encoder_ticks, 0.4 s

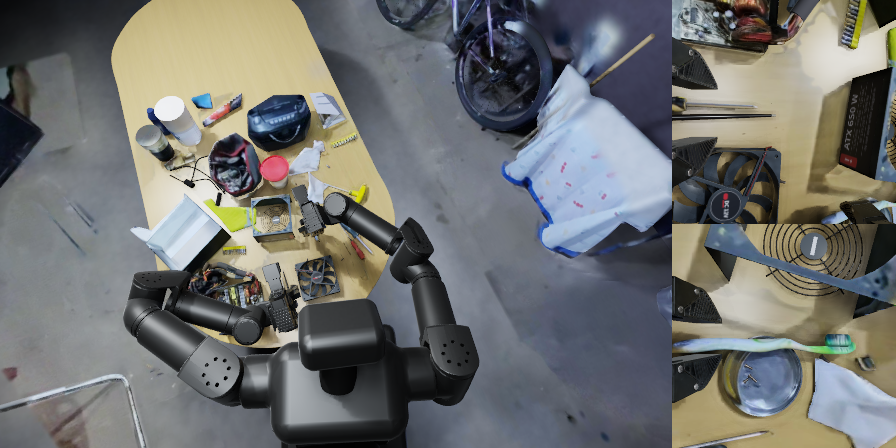R joints -63 -3 70 -59 -123 57 -68, 461 80 46, 14 9 -99, 37 -93 -4, 30. L joints -79 57 -136 -155 104 -37 90, 231 173 99, 36 11 -93, 28 -96 0, 45. Camera 71 -3 1251, 32 0 -95, -3 -100 -1
1328,2019,2842,1375,653,2699,1279,30,1152,2700,502,286,3231,1631,3069,45

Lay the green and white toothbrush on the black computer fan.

1304,2042,2893,1421,655,2686,1318,30,1152,2700,502,286,3231,1631,3069,45
